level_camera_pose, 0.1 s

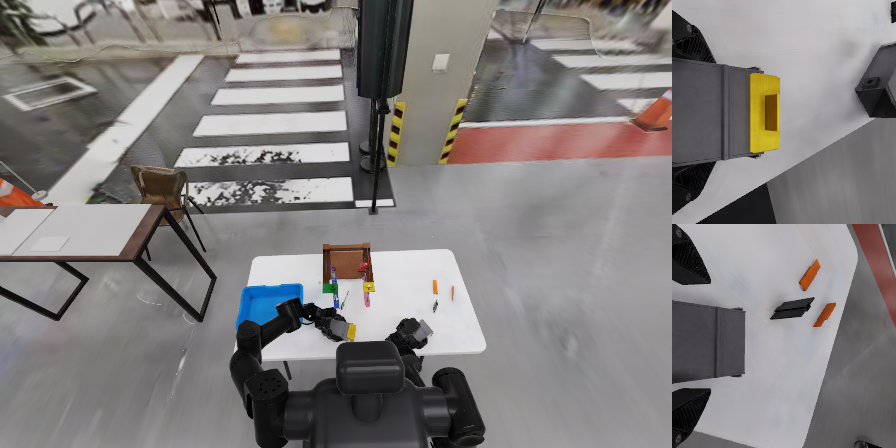R 346 1304 454, 67 60 44, 55 1 -84, 88. L -6 1353 467, 69 71 -17, -24 1 -97, 72. Camera 1376, -2 76 65, 100 3 0
R587826364567560544555501416088 L499838367569571483476501403072

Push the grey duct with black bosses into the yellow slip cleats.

R588827364567561543554501416089 L499838367569570484476501403032
